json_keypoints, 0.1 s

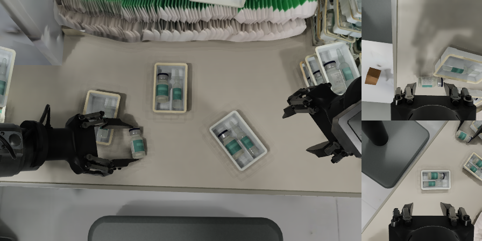R 412 -170 136, 5 17 -98, 80 59 14, 60. L 413 94 24, 14 -70 -70, 98 20 0, 60. Camera 288 -3 714, 23 1 -97, 1 -100 -1
{"right": {"points": [405.3, -190.2, 254.0, 379.7, -193.7, 130.2, 443.3, -146.8, 141.5]}, "left": {"points": [395.6, 177.4, 108.7, 451.7, 101.9, 24.2, 373.4, 86.1, 24.1]}}

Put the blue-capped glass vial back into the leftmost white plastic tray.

{"right": {"points": [405.4, -190.3, 254.0, 379.7, -193.6, 130.2, 443.4, -146.8, 141.5]}, "left": {"points": [396.4, 176.7, 121.8, 455.1, 104.0, 34.9, 370.4, 87.0, 35.0]}}
